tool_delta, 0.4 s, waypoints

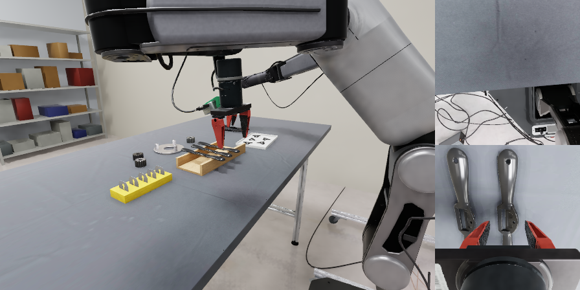R 82 310 1392, -12 99 4, -49 -2 -87, 53. L 44 169 596, 9 100 1, 64 -7 77, 98. Camera 353, 0 30 95, 100 0 0

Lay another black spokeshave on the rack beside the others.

R501501535500500500501
